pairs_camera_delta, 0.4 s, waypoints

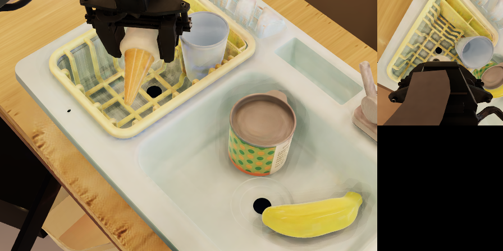R -45 -79 588, 9 58 81, 98 11 -19, 41. Camera 528, 0 -58 -82

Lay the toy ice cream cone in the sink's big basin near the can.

position x=+22 y=+27 z=-35 rotation rx=+5.4 ry=+11.3 rz=+17.7 grip=-13
